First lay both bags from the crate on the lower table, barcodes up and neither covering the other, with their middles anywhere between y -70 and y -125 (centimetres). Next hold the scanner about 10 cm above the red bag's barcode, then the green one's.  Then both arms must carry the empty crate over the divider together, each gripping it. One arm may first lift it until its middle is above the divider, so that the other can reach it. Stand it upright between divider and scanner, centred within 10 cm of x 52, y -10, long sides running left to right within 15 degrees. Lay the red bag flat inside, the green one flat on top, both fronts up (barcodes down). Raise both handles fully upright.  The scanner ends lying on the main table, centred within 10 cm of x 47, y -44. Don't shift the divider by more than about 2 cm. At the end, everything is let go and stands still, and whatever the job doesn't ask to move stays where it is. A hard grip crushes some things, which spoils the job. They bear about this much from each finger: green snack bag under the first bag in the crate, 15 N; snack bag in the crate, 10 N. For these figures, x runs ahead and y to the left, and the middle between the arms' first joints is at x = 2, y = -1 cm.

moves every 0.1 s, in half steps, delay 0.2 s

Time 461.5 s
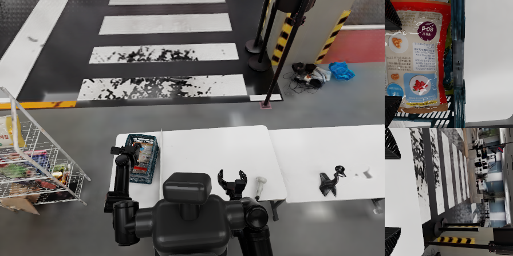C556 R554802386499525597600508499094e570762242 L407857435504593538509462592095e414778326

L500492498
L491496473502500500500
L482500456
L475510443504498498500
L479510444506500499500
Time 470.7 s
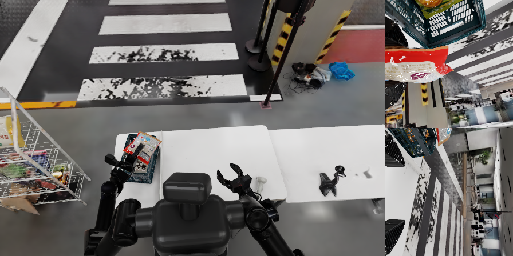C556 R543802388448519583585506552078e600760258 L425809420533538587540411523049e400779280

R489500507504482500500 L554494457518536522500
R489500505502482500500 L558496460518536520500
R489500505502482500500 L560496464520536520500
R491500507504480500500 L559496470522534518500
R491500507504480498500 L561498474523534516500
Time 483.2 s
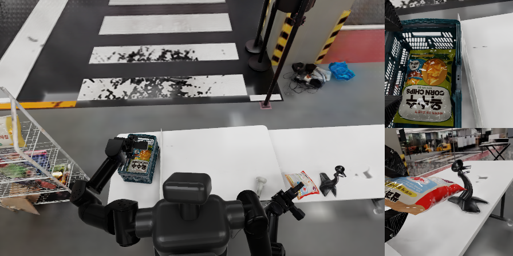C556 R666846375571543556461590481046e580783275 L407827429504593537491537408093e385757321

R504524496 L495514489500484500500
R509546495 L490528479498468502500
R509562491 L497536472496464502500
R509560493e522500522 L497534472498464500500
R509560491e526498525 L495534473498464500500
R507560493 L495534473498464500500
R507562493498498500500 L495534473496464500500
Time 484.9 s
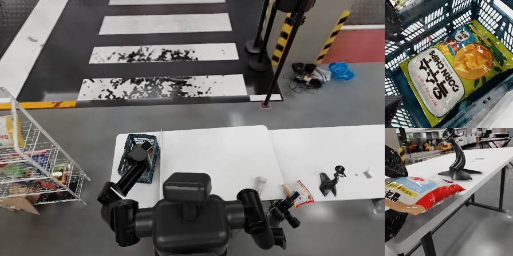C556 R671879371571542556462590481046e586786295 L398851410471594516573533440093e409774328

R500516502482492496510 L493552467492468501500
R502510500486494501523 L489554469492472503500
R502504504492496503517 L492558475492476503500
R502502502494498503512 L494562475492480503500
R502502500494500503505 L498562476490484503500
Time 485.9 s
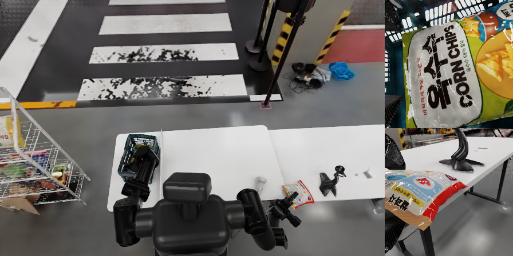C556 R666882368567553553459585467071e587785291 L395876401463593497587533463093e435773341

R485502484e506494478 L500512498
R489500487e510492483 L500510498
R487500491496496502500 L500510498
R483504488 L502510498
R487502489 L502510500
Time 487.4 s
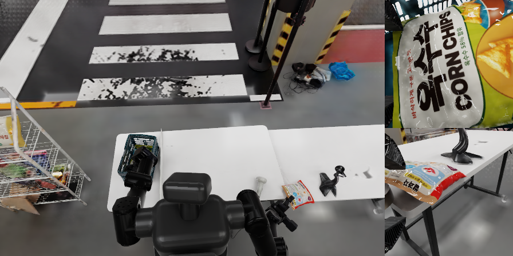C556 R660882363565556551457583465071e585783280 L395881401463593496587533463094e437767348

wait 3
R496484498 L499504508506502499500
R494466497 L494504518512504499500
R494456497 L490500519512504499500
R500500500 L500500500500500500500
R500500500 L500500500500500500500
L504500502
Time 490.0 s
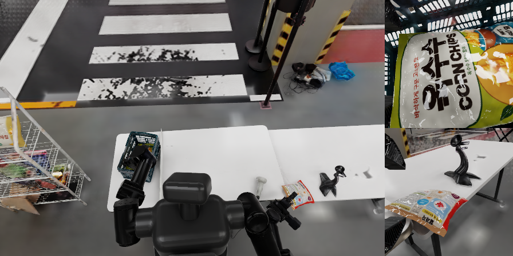C556 R654855361565556551457583465071e587774262 L394868410466594508585535461094e426776336

R480464502500496500500 L502464536502522498500
R476468504500494500495e516478483 L505470535502528498500
R474472503500494498495e516478485 L506472537504532498500
R467474509500492498495 L508474537504538496500
R463476508500492500494 L509476535506540497500
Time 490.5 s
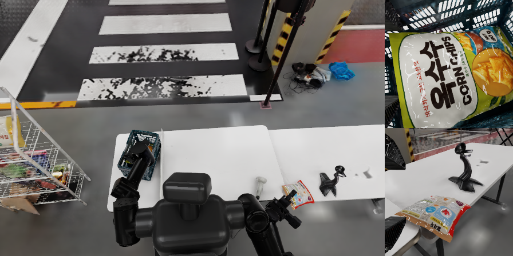C556 R649846361564556553458583463068e588770258 L396860419471594516577533445094e419774335

R461476508500492500495 L511478533508540499500
R461478508500492500500 L515480532508542499500
R459480510500492500500 L517478532510542499500
R461478510500492498500 L515476530514542501500
R461478510500490500500 L515476530516542502500
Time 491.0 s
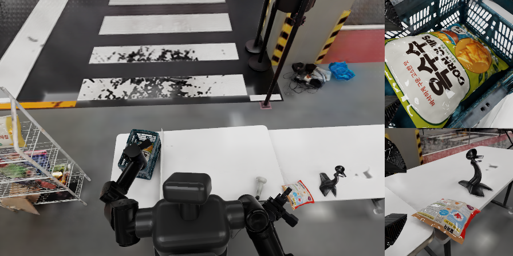C556 R640840363561555558462584460062e589766255 L399854429483592534550538422094e406772327

R461480508500490500500 L515478530516542502500
R461478508500492498500 L513474527520540504500
R459480508500492500500 L516474526522538506500
R459480510502492500500 L516474524523536506500
R461478508500492498500 L516474524525536507500
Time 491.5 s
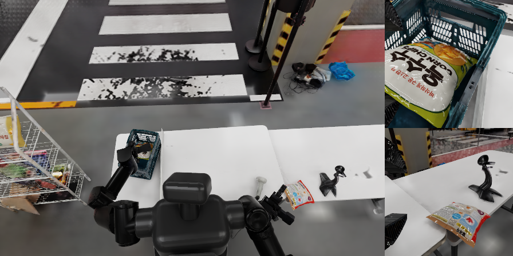C556 R631835365557554562465584458062e590764253 L403848436495585552520552417094e397770320

R459478510500490500500 L516474520531536509500
R459480510500490500500 L514474517537534514500
R475488506 L510490503521520508500
R488498501 L505504494504506502500
hold
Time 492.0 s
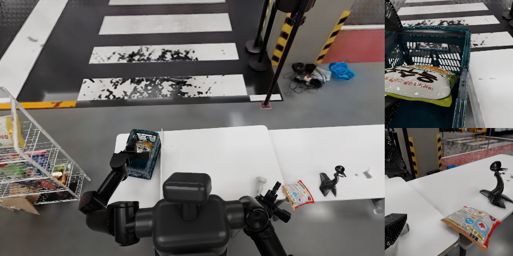C556 R623829367554553565469584456062e591762252 L407841441507569572493572431094e391767315

hold
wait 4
L505516511500506500500
L510532521498514500500
L508538525498512500500
L501534528498508500500
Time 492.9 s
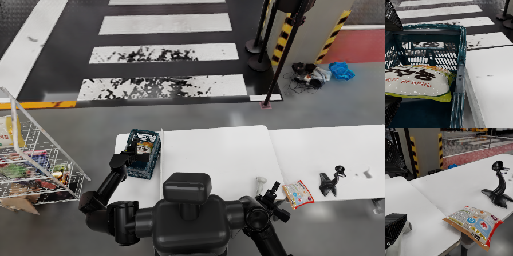C556 R622829367554554565469584456062e591762252 L409844443511569571489572432094e392767317

L500522518
L496518516
L498518518
L502520518498500502500
L499510512
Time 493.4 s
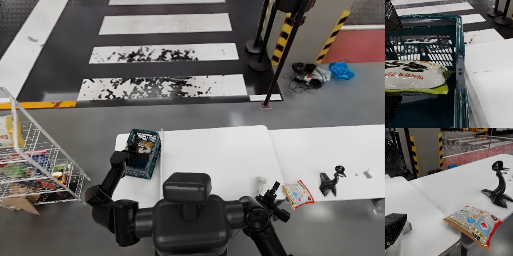C556 R622829367554554565469584456062e591762252 L410851448514570570487572432094e397768324

L498508502498498500466
L497510494498498500466
L497508490500500500472
L497506486500500500487
L496502483
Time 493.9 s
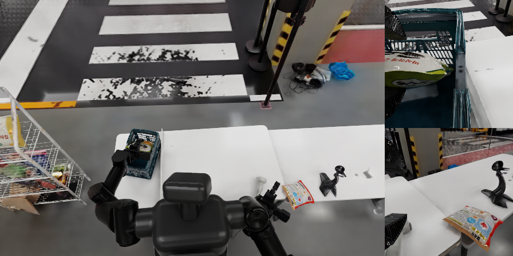C556 R622829367554554565469584456062e591762252 L410853448513571570486571431062e399768326

L498502484
L497500490
L498502496
hold
hold
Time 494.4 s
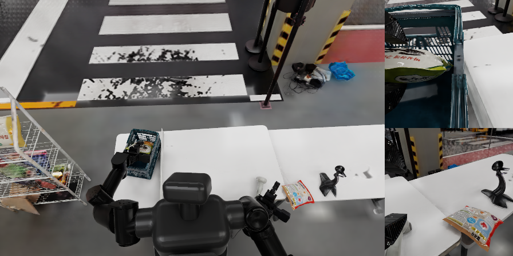C556 R622829367554554565469584456062e591762252 L410853446513571570486571431061e398769324

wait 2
L498500500500500498495
L498500500500500500495
L498498502500500500491
L500498502500500500491
L502498500500500500491
L500500500500500500491
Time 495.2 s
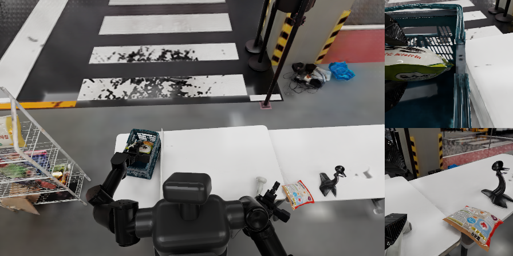C556 R622829367554554565469584456062e591762252 L409853446513571570487571431053e398769324

L500500500500500500491
L500500500500500500491
L500500500500500500491
L500500500500500500495
L500500500500500500495
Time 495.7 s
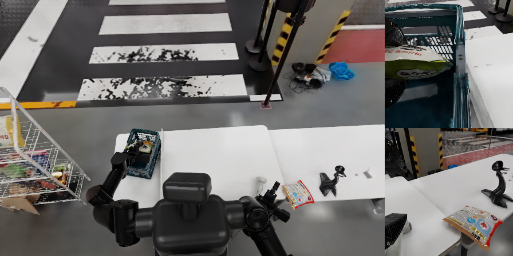C556 R622829367554554565469584456062e591762252 L409853446513571569487571431047e398769324

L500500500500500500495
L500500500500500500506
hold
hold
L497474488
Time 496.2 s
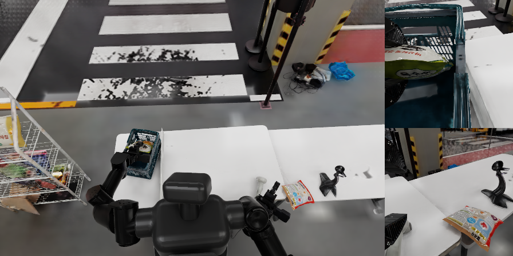C556 R622829367554554565469584456062e591762252 L409853446513571569487571431047e396768322

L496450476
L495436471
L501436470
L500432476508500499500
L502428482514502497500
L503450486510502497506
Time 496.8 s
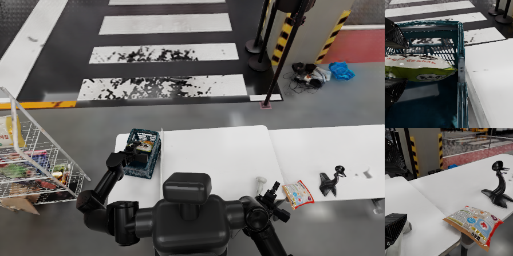C556 R622829367554554565469584456062e591762252 L407838440513569571487572432045e388764314

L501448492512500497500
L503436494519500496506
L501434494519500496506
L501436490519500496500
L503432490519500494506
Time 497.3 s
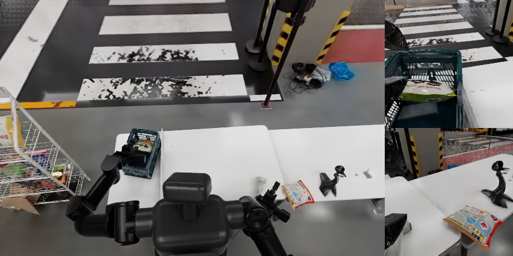C556 R622829367554554565469584456062e591762252 L407822438515558580489582443040e381759305

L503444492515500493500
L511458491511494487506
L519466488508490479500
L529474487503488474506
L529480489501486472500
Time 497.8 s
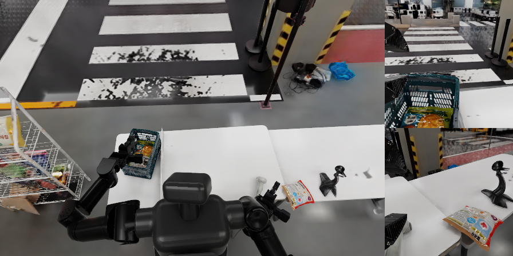C556 R622829367554554565469584456062e591762252 L410808436517545588501589454035e379757299

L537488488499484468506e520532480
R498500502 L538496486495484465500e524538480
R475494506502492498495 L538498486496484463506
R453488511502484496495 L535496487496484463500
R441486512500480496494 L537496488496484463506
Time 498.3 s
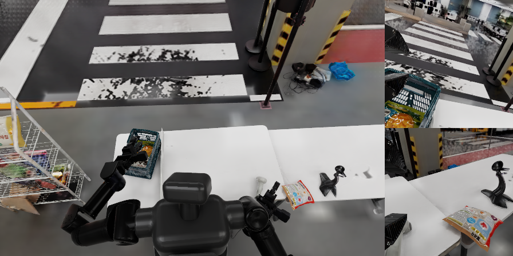C556 R621829368553552567471585456061e592762252 L418805433517542589533583455031e383763294

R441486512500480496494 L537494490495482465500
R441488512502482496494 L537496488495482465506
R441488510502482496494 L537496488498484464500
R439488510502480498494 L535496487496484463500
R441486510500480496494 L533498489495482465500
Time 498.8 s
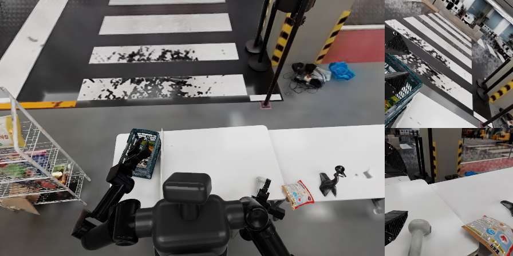C556 R607825371543549576482587454052e594759251 L428804431516540590564565460026e392773291

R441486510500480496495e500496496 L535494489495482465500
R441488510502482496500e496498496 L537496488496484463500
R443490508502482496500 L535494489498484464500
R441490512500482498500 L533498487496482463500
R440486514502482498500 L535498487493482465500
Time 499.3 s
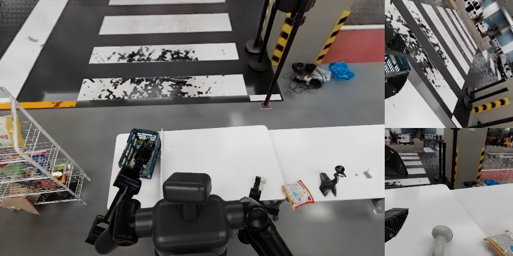C556 R592821374531546583494588454046e595758251 L437803428515538591587538469026e405782288

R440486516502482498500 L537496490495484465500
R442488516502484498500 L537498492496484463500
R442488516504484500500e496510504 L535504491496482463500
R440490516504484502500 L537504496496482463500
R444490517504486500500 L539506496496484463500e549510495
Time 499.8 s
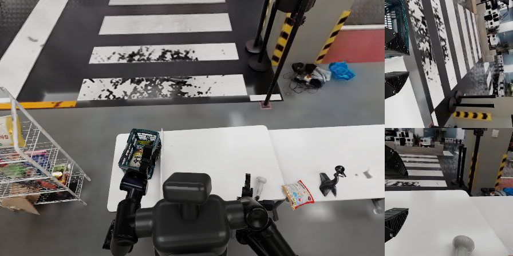C556 R577817378519544588503589455046e597759253 L446803426513537592598507483026e422790285

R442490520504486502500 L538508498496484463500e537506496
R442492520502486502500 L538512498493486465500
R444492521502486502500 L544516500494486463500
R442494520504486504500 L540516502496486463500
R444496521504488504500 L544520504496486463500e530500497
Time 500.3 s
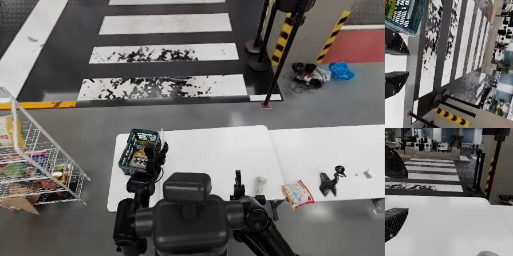C556 R563815382507541591507590458046e596762256 L457804426513537592596473497026e436792284

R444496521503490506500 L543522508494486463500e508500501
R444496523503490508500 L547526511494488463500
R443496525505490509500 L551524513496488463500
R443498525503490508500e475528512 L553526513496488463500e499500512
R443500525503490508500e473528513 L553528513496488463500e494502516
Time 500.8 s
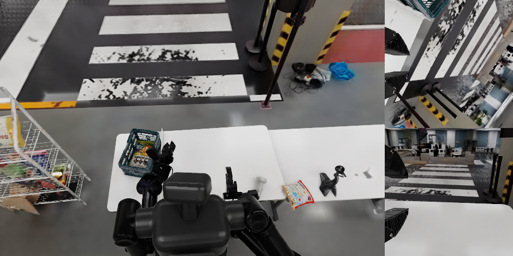C556 R549813387496538592506592462046e594768260 L468808428513536593581442510026e444793285

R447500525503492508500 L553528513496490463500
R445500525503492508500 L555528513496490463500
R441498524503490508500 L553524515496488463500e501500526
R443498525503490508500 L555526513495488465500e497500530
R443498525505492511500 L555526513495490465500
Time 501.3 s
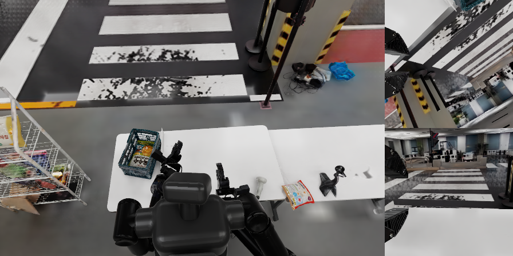C556 R533813394484535592502594465046e588775265 L481814433514533593551417522026e446793290

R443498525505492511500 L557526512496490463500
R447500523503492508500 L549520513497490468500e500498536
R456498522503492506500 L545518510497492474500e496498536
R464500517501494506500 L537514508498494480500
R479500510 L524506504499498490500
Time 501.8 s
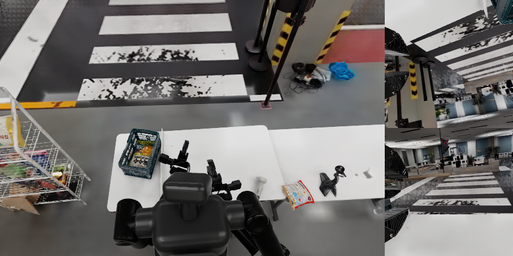C556 R522812399476530592498595468046e584779270 L491819436515532593524407528026e447793297

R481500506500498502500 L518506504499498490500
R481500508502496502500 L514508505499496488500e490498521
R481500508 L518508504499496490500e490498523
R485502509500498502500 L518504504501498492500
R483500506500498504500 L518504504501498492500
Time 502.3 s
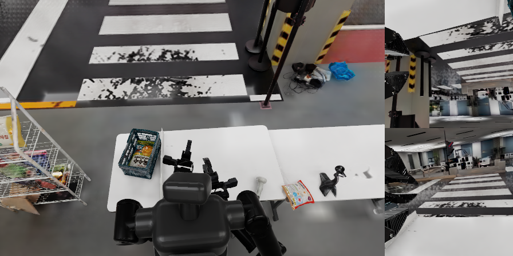C556 R517812401473529592497595469046e582782273 L495821437515532594512406530026e447792302

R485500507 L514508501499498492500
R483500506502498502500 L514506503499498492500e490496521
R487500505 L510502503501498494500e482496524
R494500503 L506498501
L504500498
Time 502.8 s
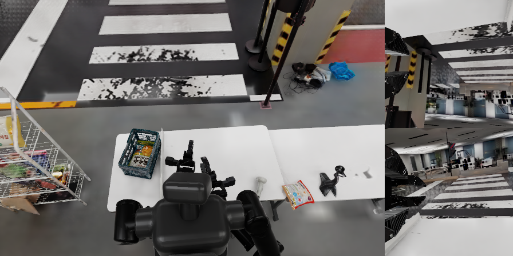C556 R514812402471528592495595470046e581783274 L498822438515531594505405531026e447792305

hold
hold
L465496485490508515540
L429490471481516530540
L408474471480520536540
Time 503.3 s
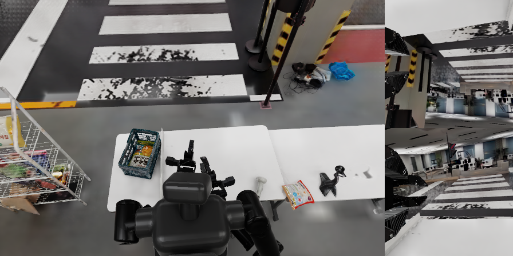C556 R513812402471527592495595470046e581783274 L497823436516535592510407534034e440790306

L419468470481520534540e378472514
L414470471482520536530e384464517
L419472470482522536518
L416478472479522534507
L414480477481520532500
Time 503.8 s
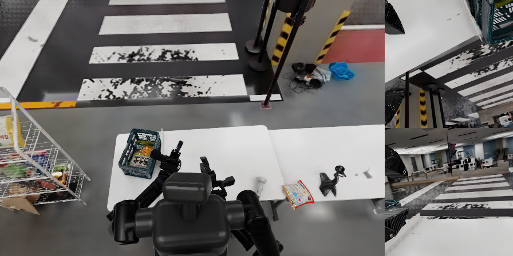C556 R513812402471528592495595470046e580783274 L474820427516559579546425547092e413784308

L411486481481522532500
L413494481477522532500
L411498489479522532500e446446523
L412504491477524530500
L408518493475524530500
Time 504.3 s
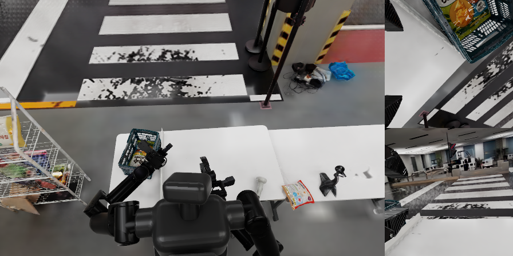C556 R513812402471528592495595470046e580783274 L453819421511578561574452547093e394770313

L406518499475524530500
L408528499473524527500
L407532501471524527500
L407534501471524527500
L409534501471524525500
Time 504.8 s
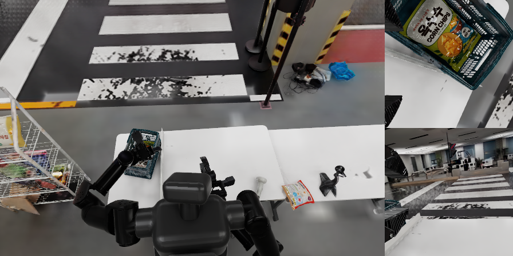C556 R513812402471528592495595470046e580783274 L431827418501593538592484535093e388758323

L410536499469524525500
L410536499469524525500
L416536500472522523500
L422538498474520524500
L442550496480514516500
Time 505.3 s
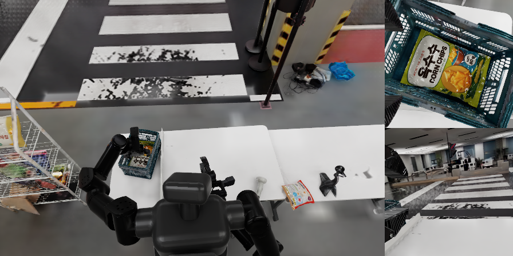C556 R513812402471528592495595470046e580783274 L407837417484598512598515511093e396750340

L460560496487510511500
L475572491493506507500
L491578491
L495584489
L497586488
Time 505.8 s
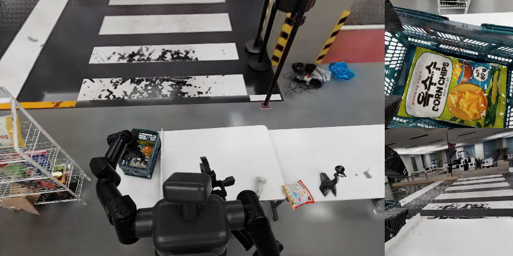C556 R513812402471528592495595470046e580783274 L400852417478597507598521503093e406749349

L492570481
L486554475
L477530464
L480512456
L478502454
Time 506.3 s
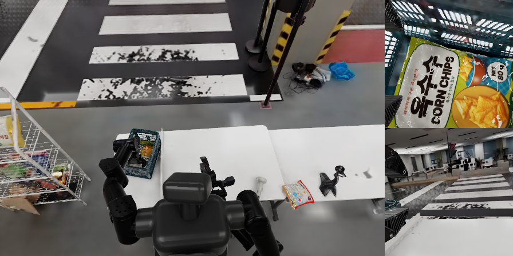C556 R513812402471528592495595470046e580783274 L398867413478597506597522503093e410754348

L481504452
L482504454
L481504452
L481502452
L479502452
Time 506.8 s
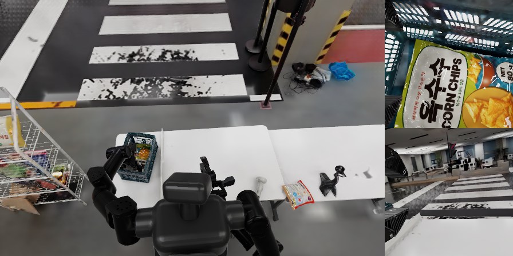C556 R513812402471528592495595470046e580783274 L392867402478597506598522503093e398756338

L487498469498506502500
L495494485498510504500e493504489
L502484504495524506500e502498504
L505476513493534507500
L506468521495538510500
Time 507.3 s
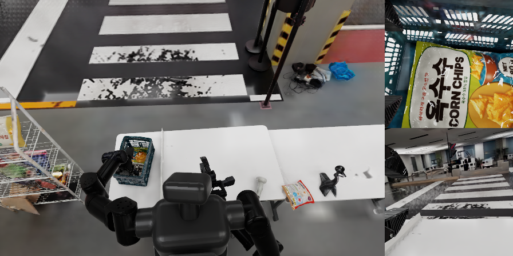C556 R513812402471528592495595470046e580783274 L388866395476597506597525494093e392755333

L506468519495540510500
L502468516493540509500
L502468516493538509500
L503480510497522506500
L502494500500506502500
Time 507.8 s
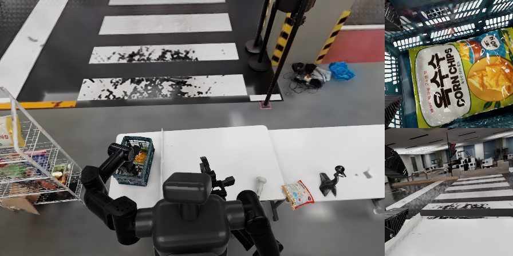C556 R513812402471528592495595470046e580783274 L390857401471595510586531459093e391750336

L496500496
hold
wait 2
L497530490493496505500
L492556483487492509500
L492570477483490508500
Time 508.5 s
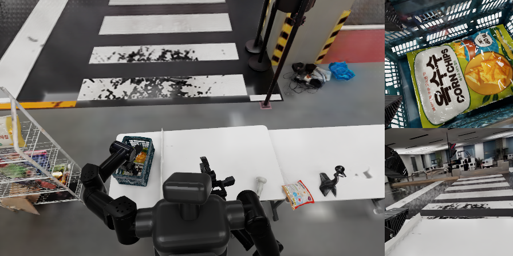C556 R513812402471528592495595470046e580783274 L389858401469595509585532459093e393750338

L486562479485490509500
L487540487491494507500
L500500500500500500500
L500500500500500500500
L493494507
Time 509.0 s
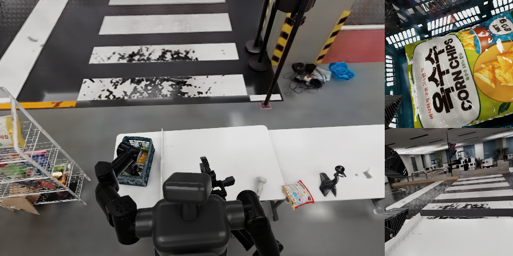C556 R513812402471528592495595470046e580783274 L389869397465594500586532460093e403755344

hold
hold
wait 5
L500504496502494500500
L503510492504490500500
L505514486502488500500
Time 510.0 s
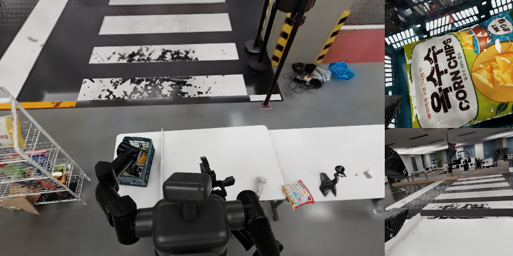C556 R513812402471528592495595470046e580783274 L388868398464593500587533463093e403756343

L505512486502486500500
L505512488504486500500
L503512486504488500500
L503514488502492500500
L501516492
